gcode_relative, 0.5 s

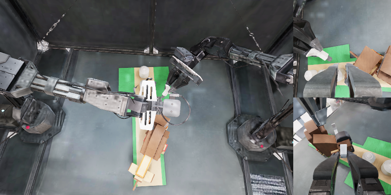R 110 -82 199, -66 62 -42, 74 63 -23, 12. L 22 -50 234, 39 -47 -80, -91 -3 -42, 10. Camera -260 -17 867, 44 2 -90, 8 -100 1

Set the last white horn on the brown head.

T1 G91 G1 X-11.4 Y8.3 Z-19.1 A10.3 B-6.0 C9.7 S0.0
T2 G91 G1 X4.8 Y38.4 Z5.3 A9.6 B1.4 C-18.3 S0.0
